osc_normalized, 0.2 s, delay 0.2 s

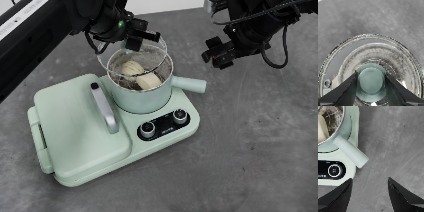R 357 -177 216, 39 13 -91, 33 -95 0, 44. L 447 6 223, 53 -35 -77, -54 -84 1, 30. Camera -41 33 620, 60 -11 -79, -18 -98 0

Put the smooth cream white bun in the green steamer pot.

[0.000, 0.002, 0.000, 0.000, 0.000, 0.000, 0.05, 0.000, -0.038, 0.001, 0.002, -0.002, -0.015, 1.00]
